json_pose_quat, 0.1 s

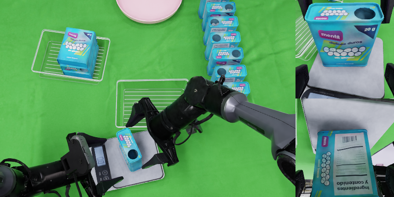R 248 28 104, -20 61 -76, -95 -32 0, 99. L 227 101 82, 30 -81 -51, -94 -35 -1, 93. Camera 12 29 948, 38 -3 -92, -8 -100 0
{"right": {"position": [0.248, 0.028, 0.104], "rotation": [0.202, -0.764, 0.547, 0.278], "gripper": 0.099}, "left": {"position": [0.227, 0.101, 0.082], "rotation": [0.278, 0.711, -0.500, 0.410], "gripper": 0.093}}

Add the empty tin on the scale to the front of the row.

{"right": {"position": [0.254, 0.004, 0.133], "rotation": [0.213, -0.808, 0.495, 0.240], "gripper": 0.100}, "left": {"position": [0.230, 0.096, 0.085], "rotation": [0.286, 0.705, -0.500, 0.413], "gripper": 0.094}}
